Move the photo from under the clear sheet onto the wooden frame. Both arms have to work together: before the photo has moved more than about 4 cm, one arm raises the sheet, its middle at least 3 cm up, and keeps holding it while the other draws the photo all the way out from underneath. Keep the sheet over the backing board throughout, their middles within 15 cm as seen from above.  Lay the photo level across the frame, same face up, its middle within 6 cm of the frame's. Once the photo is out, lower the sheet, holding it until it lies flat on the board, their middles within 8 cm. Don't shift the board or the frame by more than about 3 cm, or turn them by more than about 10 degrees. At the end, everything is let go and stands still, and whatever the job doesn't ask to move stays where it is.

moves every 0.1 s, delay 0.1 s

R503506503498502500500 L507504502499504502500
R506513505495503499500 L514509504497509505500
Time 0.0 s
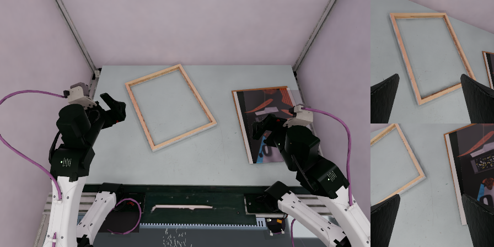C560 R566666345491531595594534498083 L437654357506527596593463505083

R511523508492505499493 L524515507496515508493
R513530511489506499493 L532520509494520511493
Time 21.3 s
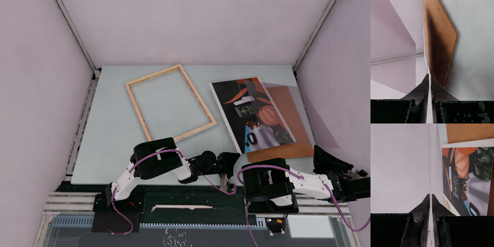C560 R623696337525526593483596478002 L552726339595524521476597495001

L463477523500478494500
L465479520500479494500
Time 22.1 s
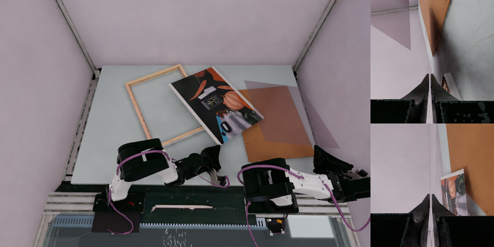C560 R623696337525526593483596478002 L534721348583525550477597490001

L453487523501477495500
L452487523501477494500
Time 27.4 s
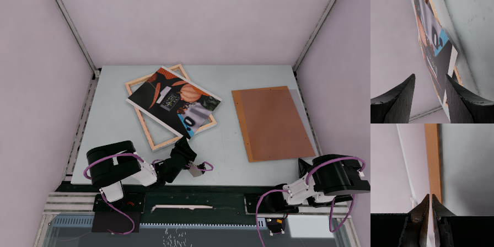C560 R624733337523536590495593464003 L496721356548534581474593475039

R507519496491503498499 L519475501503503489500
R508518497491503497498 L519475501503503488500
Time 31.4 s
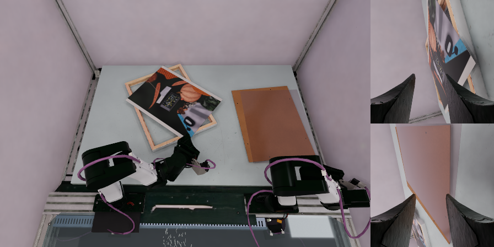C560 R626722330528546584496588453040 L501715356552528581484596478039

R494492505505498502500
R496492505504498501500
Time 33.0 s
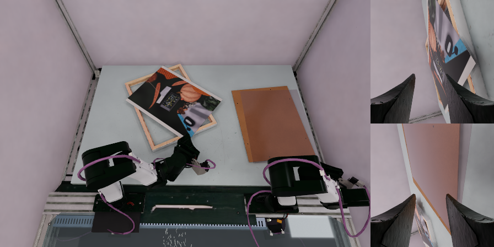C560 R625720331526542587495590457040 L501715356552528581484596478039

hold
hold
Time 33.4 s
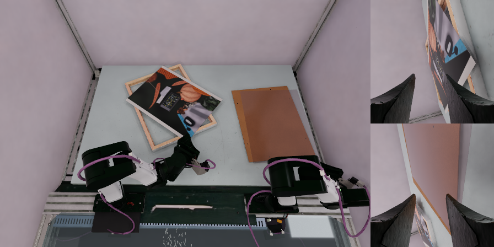C560 R625720331526542587496590457040 L501715356552528581484596478039

hold
hold
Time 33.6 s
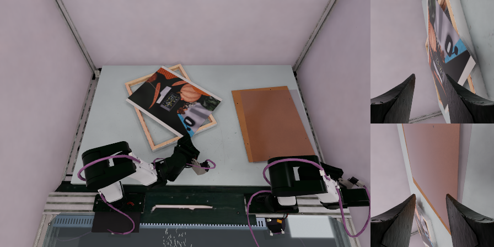C560 R625720331526542587496590457040 L501715356552528581484596478039

hold
hold
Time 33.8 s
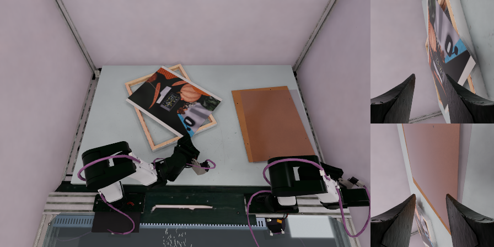C560 R625720331526542587496590457040 L501715356552528581484596478039

hold
hold
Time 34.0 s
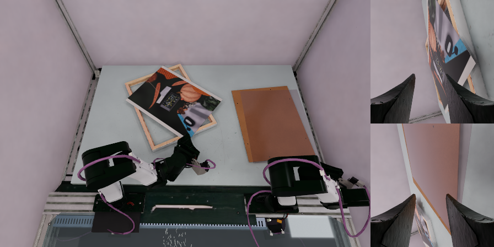C560 R625720331526542587495590457040 L501715356552528581484596478039

done
